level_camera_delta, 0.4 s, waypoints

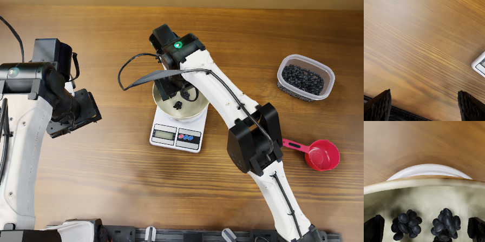R -14 797 371, -6 99 11, 90 1 44, 72. L -236 649 215, -3 100 6, 91 0 41, 60. Camera 862, 0 95 32, 100 0 0

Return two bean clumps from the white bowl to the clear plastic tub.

R500505501499500499501 L500500500500500500501
